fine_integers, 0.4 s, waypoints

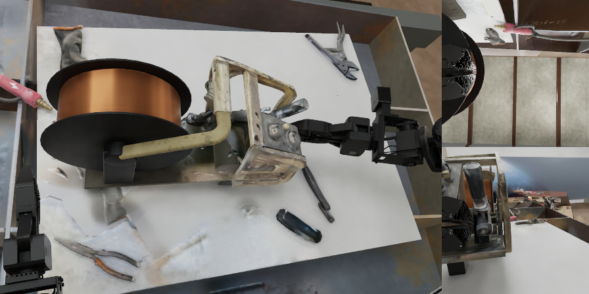R 502 -179 157, 25 92 -30, -7 -29 -95, 0. L 394 331 181, 99 11 -5, 5 1 100, 0. Camera 166 195 850, 37 -27 -89, -9 -96 26
50207,-17853,15711,-18614,2401,-1896,0,39399,33099,18111,11873,13335,12627,0

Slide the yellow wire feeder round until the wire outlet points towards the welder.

47623,-17047,15010,-18619,2389,-1381,0,39415,33103,18115,11892,13328,12650,0
